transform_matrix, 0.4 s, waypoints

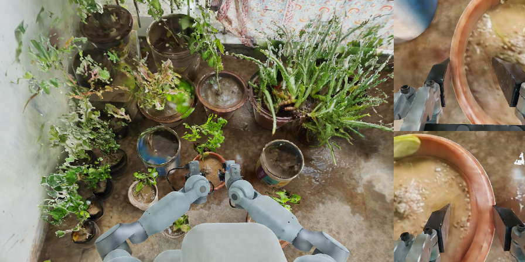R 500 -99 128, 60 11 -80, 14 -99 -3, 44. L 481 47 131, 48 3 -88, 13 -99 4, 45. Camera 33 55 1463, 45 -2 -89, -2 -100 1
right matrix: 0.791 0.141 0.596 0.500 0.094 -0.990 0.110 -0.099 0.605 -0.031 -0.796 0.128; gripper: 0.044
left matrix: 0.868 0.132 0.480 0.481 0.133 -0.991 0.032 0.047 0.479 0.036 -0.877 0.131; gripper: 0.045

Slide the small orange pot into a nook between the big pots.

right matrix: 0.791 0.143 0.595 0.504 0.098 -0.989 0.106 -0.099 0.604 -0.026 -0.797 0.121; gripper: 0.000
left matrix: 0.868 0.133 0.479 0.484 0.131 -0.991 0.037 0.048 0.479 0.031 -0.877 0.125; gripper: 0.000
